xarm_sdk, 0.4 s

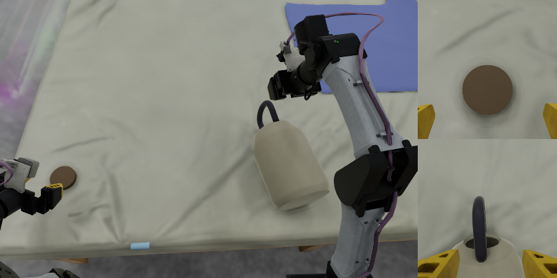R 477 -217 207, 31 13 -94, 20 -98 -7, 53. L 277 439 84, 70 -27 -66, -35 -94 2, 90. Camera 5 13 822, 47 -3 -88, -2 -100 2
right.set_servo_cartesian([476.7, -216.7, 206.5, -175.9, -19.3, 10.3])
right.set_gripper_position(474)
left.set_servo_cartesian([276.7, 438.6, 83.9, 178.7, -48.8, -19.4])
left.set_gripper_position(811)

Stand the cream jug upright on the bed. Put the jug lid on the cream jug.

right.set_servo_cartesian([485.0, -205.5, 190.9, -174.4, -18.9, 12.6])
right.set_gripper_position(467)
left.set_servo_cartesian([278.8, 435.6, 72.7, 178.3, -53.6, -23.0])
left.set_gripper_position(802)
